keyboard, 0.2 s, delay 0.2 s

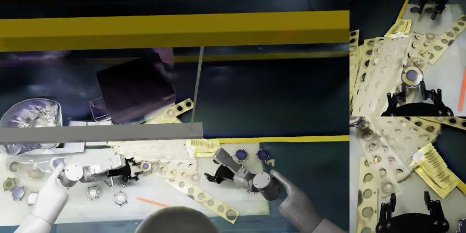R 144 1117 263, -58 71 40, 56 0 83, 57. L -148 1116 263, 81 53 23, 27 0 -96, 29. Camera 1181, 0 92 40, 100 0 0

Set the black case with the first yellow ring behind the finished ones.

R> d19 f4 s4 e5 L> a19 f3 s1 q3 j1 x7
